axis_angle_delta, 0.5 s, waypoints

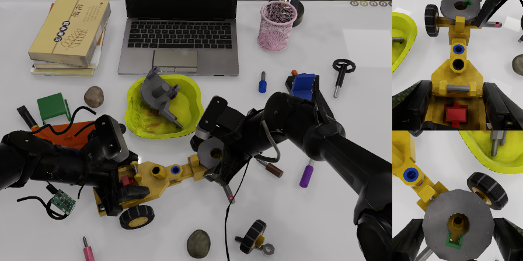R 393 -89 69, 20 43 -88, 90 -44 -1, 74. L 346 68 84, 23 -68 -70, -94 -33 0, 54. Camera 6 -37 726, 56 -1 -83, -1 -100 0

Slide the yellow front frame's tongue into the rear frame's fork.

right position: -0.2 0.4 0.0; rotation: 0.31 0.85 -0.43 0.1; gripper: 3.8
left position: 0.0 0.0 0.0; rotation: -0.91 -0.30 -0.28 0.1; gripper: 4.7
